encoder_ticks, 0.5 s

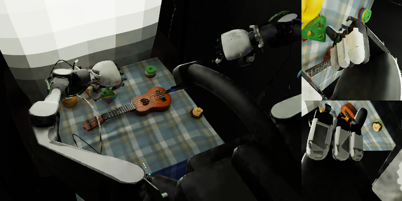R joints -27 -27 75 -90 62 -16, 414 -367 153, 1 0 -100, -45 -90 -1, 58, tips 40 116 72, 44 36 86, 26 79 3, 39 82 -12, 57 74 -22. L joints 22 -90 117 89 -54 11, 569 57 37, 4 -6 -100, 19 -98 7, 45, tips 22 -108 82, 23 -40 88, 19 -76 14, 35 -75 4, 52 -75 -7. Camera -245 248 857, 62 -29 -73, -42 -91 0
1745,1738,2903,1026,2755,1862,58,40,116,72,44,36,86,26,79,3,39,82,-12,57,74,-22,2302,1021,3378,3065,1428,2176,45,22,-108,82,23,-40,88,19,-76,14,35,-75,4,52,-75,-7

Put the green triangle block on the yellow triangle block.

1745,1738,2903,1026,2755,1862,61,40,116,72,44,37,85,26,79,3,39,82,-12,57,74,-22,2271,1053,3325,3109,1450,2139,56,22,-109,82,23,-40,88,19,-76,14,35,-75,4,52,-75,-7
